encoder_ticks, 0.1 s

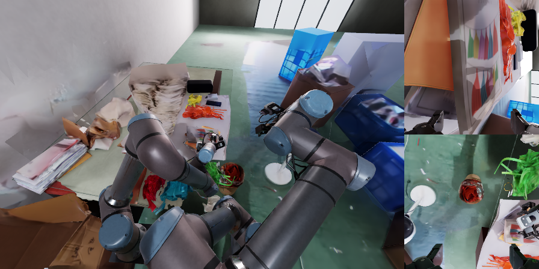R joints 44 -127 112 -95 -70 -42, 374 -339 421, 48 1 -88, -1 100 0, 88. L joints 33 -55 117 -198 -55 61, 592 -113 99, 80 -19 -57, 56 -12 82, 88. Camera -129 -55 923, 69 3 -72, 5 -100 1
2552,603,3317,971,1255,1570,88,2423,1419,3384,-200,1423,2741,88

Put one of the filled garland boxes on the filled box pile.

2552,603,3317,971,1255,1570,88,2435,1449,3374,-235,1402,2766,67
